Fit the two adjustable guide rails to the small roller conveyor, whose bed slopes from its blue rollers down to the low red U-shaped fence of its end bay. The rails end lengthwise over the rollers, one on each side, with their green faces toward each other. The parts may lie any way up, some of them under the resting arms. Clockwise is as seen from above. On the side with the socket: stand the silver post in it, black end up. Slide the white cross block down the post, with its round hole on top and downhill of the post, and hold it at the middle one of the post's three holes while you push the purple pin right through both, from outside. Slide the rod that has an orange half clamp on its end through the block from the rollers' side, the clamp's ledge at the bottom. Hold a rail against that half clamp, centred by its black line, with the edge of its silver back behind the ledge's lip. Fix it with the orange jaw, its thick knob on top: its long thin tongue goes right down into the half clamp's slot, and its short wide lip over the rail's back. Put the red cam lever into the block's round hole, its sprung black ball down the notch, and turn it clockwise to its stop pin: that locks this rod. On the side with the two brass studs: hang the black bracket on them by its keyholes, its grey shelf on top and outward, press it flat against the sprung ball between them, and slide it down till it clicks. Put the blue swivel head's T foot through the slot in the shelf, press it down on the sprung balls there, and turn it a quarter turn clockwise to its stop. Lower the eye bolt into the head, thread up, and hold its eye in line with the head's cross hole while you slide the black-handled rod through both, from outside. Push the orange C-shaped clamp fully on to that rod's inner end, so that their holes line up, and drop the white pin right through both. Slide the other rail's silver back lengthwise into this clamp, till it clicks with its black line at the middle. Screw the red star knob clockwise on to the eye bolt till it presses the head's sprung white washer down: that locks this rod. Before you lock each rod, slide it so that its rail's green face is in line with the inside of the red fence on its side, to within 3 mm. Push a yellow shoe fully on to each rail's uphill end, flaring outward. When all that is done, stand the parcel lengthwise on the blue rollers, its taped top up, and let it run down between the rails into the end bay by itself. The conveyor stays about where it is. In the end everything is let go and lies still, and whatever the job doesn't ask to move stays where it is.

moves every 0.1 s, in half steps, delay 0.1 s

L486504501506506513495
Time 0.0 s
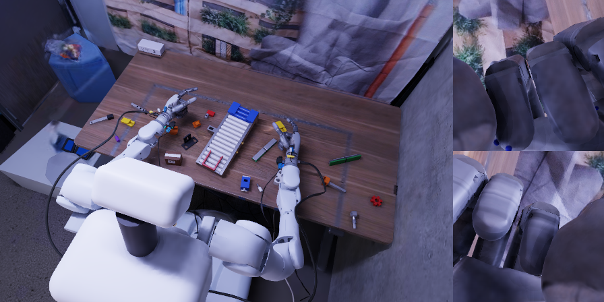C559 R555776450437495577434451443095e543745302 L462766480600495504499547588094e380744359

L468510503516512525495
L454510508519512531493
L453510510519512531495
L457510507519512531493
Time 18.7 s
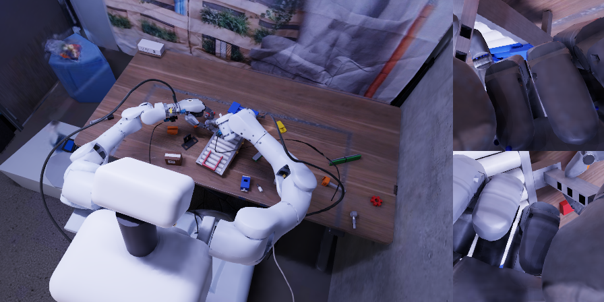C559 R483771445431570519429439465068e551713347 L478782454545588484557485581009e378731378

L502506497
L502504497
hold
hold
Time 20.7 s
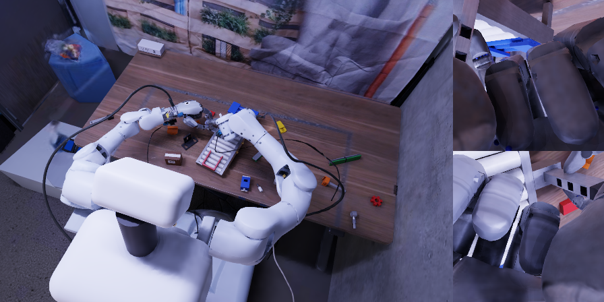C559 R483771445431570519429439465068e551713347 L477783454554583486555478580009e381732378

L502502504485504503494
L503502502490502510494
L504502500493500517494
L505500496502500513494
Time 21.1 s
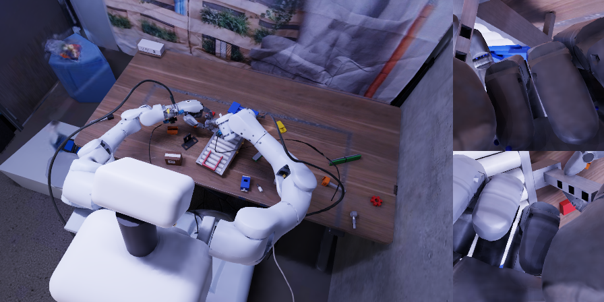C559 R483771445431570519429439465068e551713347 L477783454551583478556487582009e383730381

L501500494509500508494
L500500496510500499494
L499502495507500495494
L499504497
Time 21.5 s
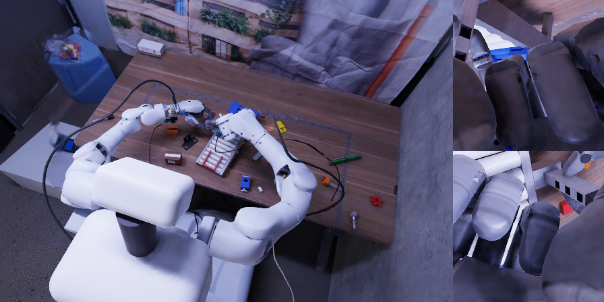C559 R483771445431570519429439465068e551713347 L478784454548586482557485581009e380731379

L501504498
L501504498
hold
hold
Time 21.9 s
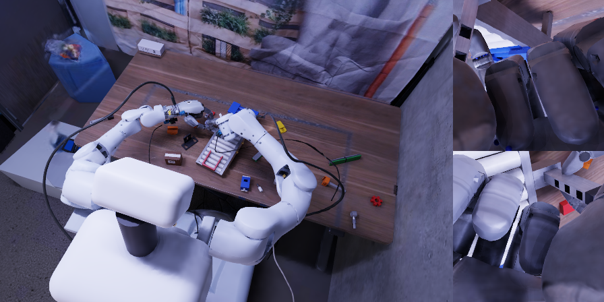C559 R483771445431570519429439465068e551713347 L478784454549586483556484581009e380731379

hold
L501500498496502502494
L502498501491504504494
L502500501492504507494
L503502499496502507494
L502502497504500505494
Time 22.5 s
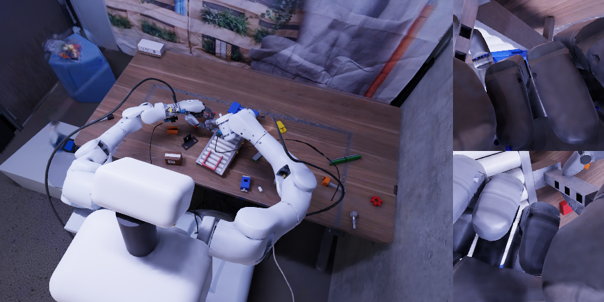C559 R483771445431570519429439465068e551713347 L478784454546586479558489581009e381730380

L501502494512500502494
L500504496514500496494
L499504495512500491494
L498504496507502488494
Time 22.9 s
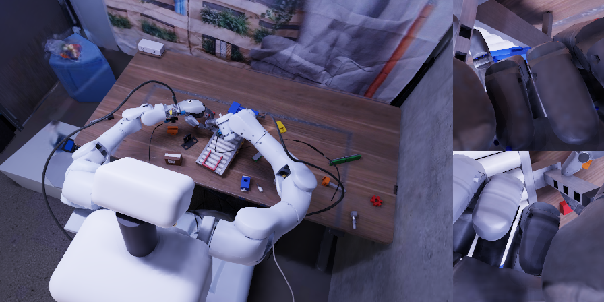C559 R483771445431570519429439465068e551713347 L478784454547587486558482580009e380731379

L497504498500502484494
L498504499492502486494
L499504502487502490494
L501504503485502498494
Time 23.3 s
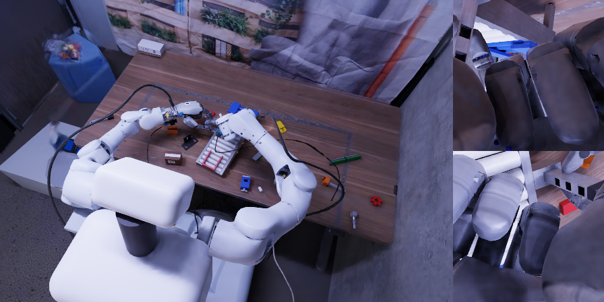C559 R483771445431570519429439465068e551713347 L477784454555582485556477579009e384731381

L502502501484502504494
L504502500490502510494
L504504500494502515494
L504502498502500513494
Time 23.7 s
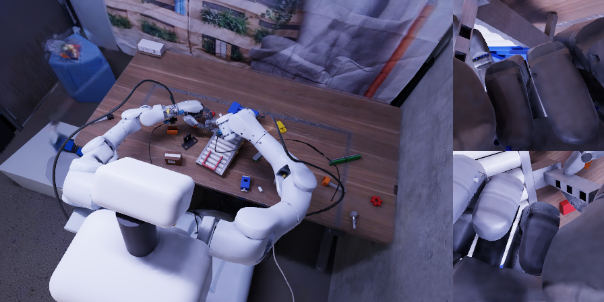C559 R483771445431570519429439465068e551713347 L477784454552582476558487581009e386729383

L503504495511498509494
L500504496509498500494
L498504496506500494494
L498506499
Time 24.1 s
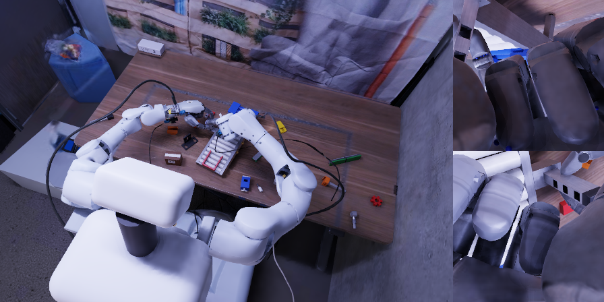C559 R483771445431570519429439465068e551713347 L478784454549585481558485580009e383730381

L500506500
L500506500
hold
hold
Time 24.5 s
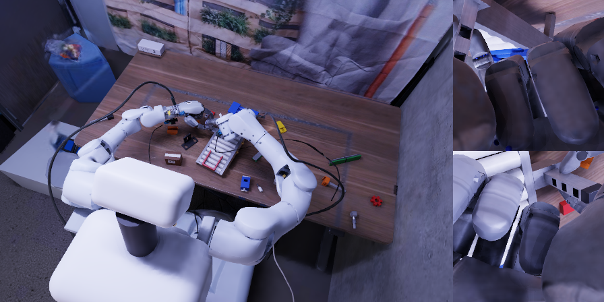C559 R483771445431570519429439465068e551713347 L478785454551584481558483580009e384730382

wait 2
L500506500498502499494
L501512503495504497494
L501514503
L502512501
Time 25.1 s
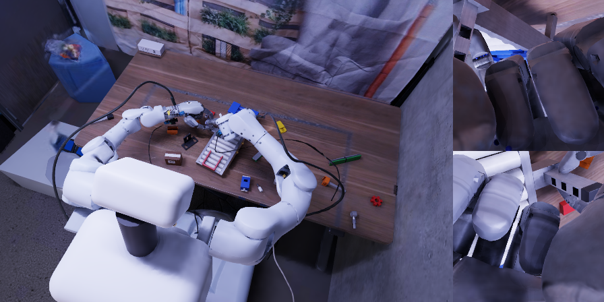C559 R483771445431570519429439465068e551713347 L478786454552583479558483579009e387729384

L502510501
L500508500
L500504500
hold
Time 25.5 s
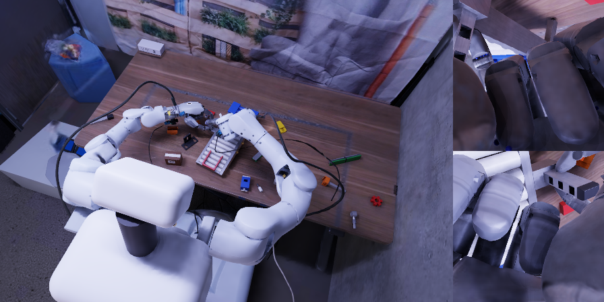C559 R483771445431570519429439465068e551713347 L478787454552583479559484579009e389728386

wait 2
L500502500500500500517
L500502500500500500517
L500502500500500500511
L497496505
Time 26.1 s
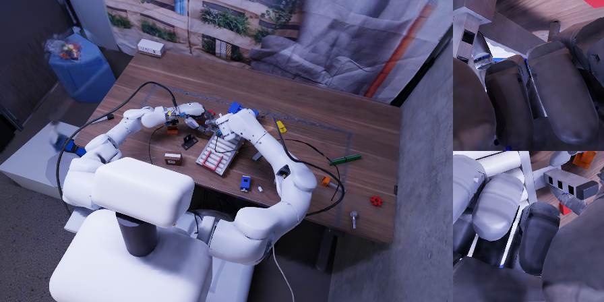C559 R483771445431570519429439465068e551713347 L478788453551583478559484579019e390728386

L497496505
L496496507
L496496507
L492494509
L490492510
L485490514
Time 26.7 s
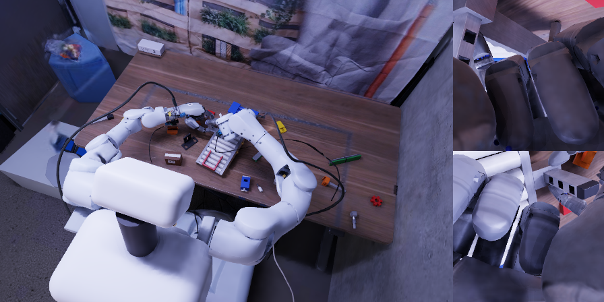C559 R483771445431570519429439465068e551713347 L478788453551583478560484579020e390728386

L481486517
L481488517
L483488518
L483488518
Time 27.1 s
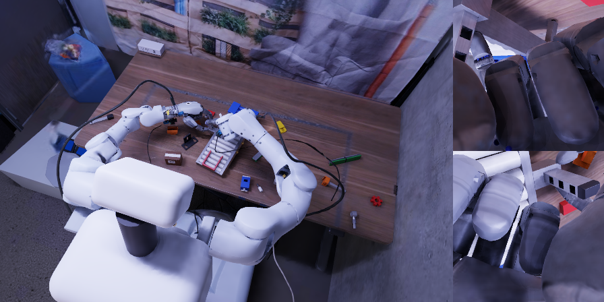C559 R483771445431570519429439465067e551713347 L476787454551583478560484579020e390727387

L483486518
L483486518
L486488517
L489490515
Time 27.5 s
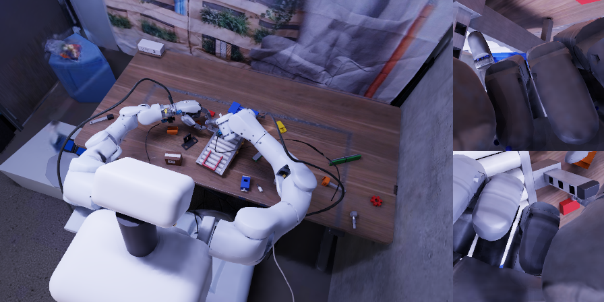C559 R483771445431570519429439465067e551713347 L474786455551583478560484579020e390726388

L493490512
L495492509
L494492510
L494494510
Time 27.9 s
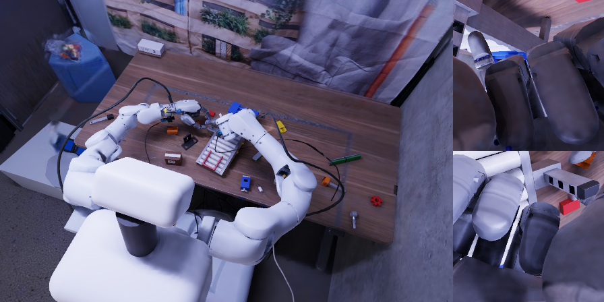C559 R483771445431570519429439465067e551713347 L474786456551583478560484579020e391726388

L494494510
L497492510
L497492510
L495492509
L495494509
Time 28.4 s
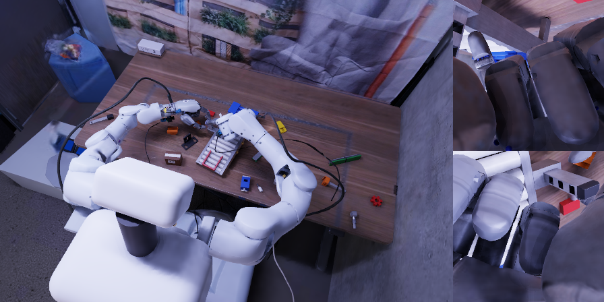C559 R483771445431570519429439465067e551713347 L474786456551583478560484579020e391726388

L494494510
L494494510
L496492511
L497492510
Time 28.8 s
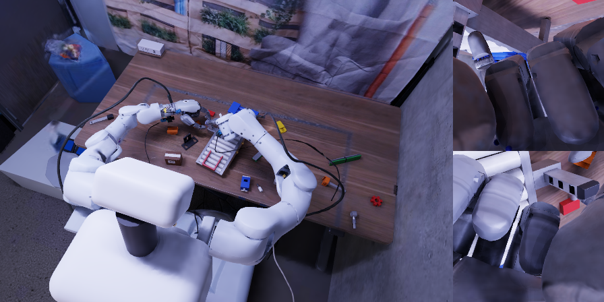C559 R483771445431570519429439465067e551713347 L473786456551583478560485579020e389726388

L477484508507498504505
L460476505511498509505
L436470503514498515509
L425468499515500518507
L446474502512500511500
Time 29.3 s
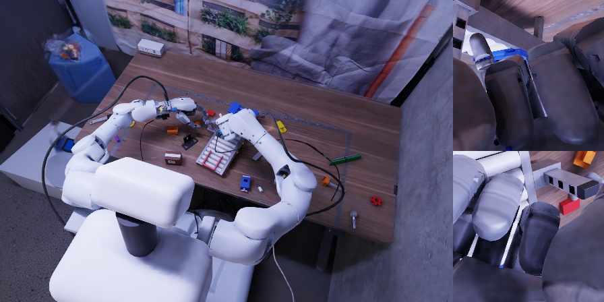C559 R483771445431570519429439465067e551713347 L468783456545587482561484577027e380727383

L445476503512500511510
L435474497516500516510
L424468500518500517505
L420472498519500520509
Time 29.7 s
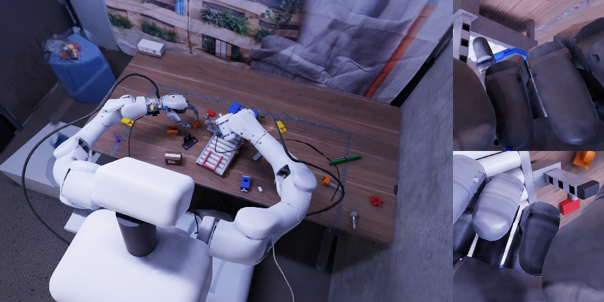C559 R483771445431570519429439465067e551713347 L456777454535593492564483574038e366723377

L420476498518500522509
L425476499517500519505
L425480499519502520500
L421482497520502521500
